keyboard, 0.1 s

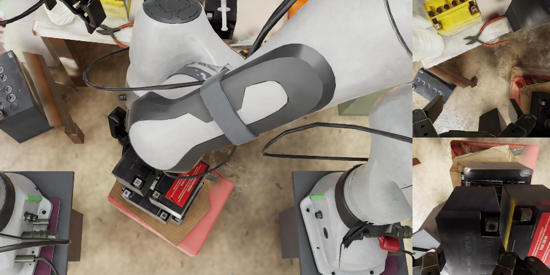R -68 736 179, -16 94 -30, 86 -2 -51, 62. L -203 674 435, 0 100 0, 86 0 -51, 88. Camera 1216, 7 95 29, 100 -7 0

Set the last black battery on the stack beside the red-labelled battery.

R> f2 x40
